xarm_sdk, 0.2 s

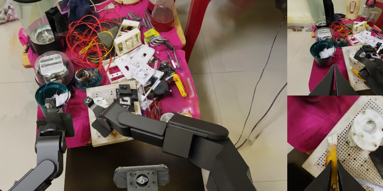R 485 116 45, 31 25 -92, 74 -67 7, 11. L 454 237 202, 91 0 -41, 0 -100 0, 2. Camera -110 10 1094, 56 -3 -83, -6 -100 0
right.set_servo_cartesian([485.3, 115.6, 45.1, 175.8, -23.0, 49.4])
right.set_gripper_position(92)
left.set_servo_cartesian([453.6, 237.0, 201.9, -180.0, -65.6, -0.1])
left.set_gripper_position(15)

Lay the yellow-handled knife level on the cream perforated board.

right.set_servo_cartesian([483.9, 115.6, 43.6, 175.9, -22.9, 49.4])
right.set_gripper_position(36)
left.set_servo_cartesian([453.7, 237.3, 201.8, -179.8, -65.5, -0.2])
left.set_gripper_position(20)
